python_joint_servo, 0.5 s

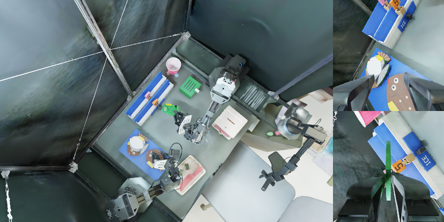R joints 9 31 -6 -56 105 -113, 112 -61 177, 87 -32 -38, -13 59 -80, 7. L joints -28 -9 40 53 81 -72, 45 186 179, 78 -24 -58, -61 -50 -61, 50. Camera -40 195 1511, 14 -17 -97, -78 -62 -1
right.servo_j([0.158, 0.533, -0.113, -0.976, 1.840, -1.978])
right.gripper.move(0.007)
left.servo_j([-0.494, -0.159, 0.694, 0.933, 1.406, -1.263])
left.gripper.move(0.050)

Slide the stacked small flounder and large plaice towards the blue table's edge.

right.servo_j([-0.001, 0.458, -0.086, -0.783, 1.867, -1.735])
right.gripper.move(0.000)
left.servo_j([-0.188, -0.272, 0.679, 0.711, 1.252, -1.197])
left.gripper.move(0.052)
